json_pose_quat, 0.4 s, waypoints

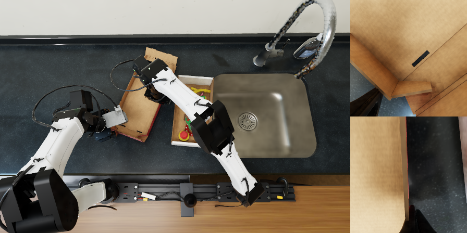R 368 65 29, 0 -1 -100, -35 -94 0, 2. L 255 263 36, 15 -18 -97, -94 -32 -9, 66. Camera 90 1 780, 26 1 -96, 0 -100 -1
{"right": {"position": [0.368, 0.065, 0.029], "rotation": [0.003, 0.984, -0.180, 0.003], "gripper": 0.002}, "left": {"position": [0.255, 0.263, 0.036], "rotation": [0.028, 0.806, -0.581, 0.113], "gripper": 0.066}}

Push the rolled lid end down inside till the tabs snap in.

{"right": {"position": [0.367, 0.066, 0.027], "rotation": [0.002, 0.983, -0.186, 0.002], "gripper": 0.000}, "left": {"position": [0.253, 0.262, 0.037], "rotation": [0.052, 0.834, -0.542, 0.086]}}
